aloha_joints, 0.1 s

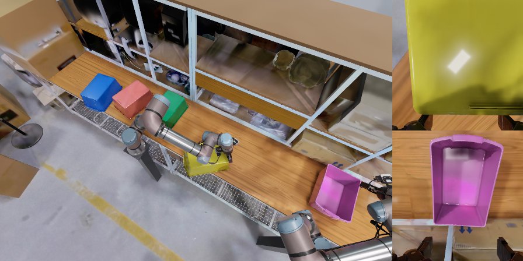R joints 45 -126 111 -95 -71 -42, 376 -766 405, 45 1 -89, 0 100 1, 87. L joints 10 -57 81 -123 -84 -30, 281 2 122, 13 -16 -98, 76 65 0, 88. Camera -303 -58 1479, 41 25 -88, 51 -86 0
[0.167, -0.990, 1.407, -2.155, -1.466, -0.523, 1.00, 0.781, -2.191, 1.942, -1.654, -1.236, -0.725, 0.99]

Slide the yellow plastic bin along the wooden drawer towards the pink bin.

[0.142, -1.029, 1.467, -2.179, -1.472, -0.490, 1.00, 0.781, -2.191, 1.942, -1.654, -1.236, -0.725, 1.00]
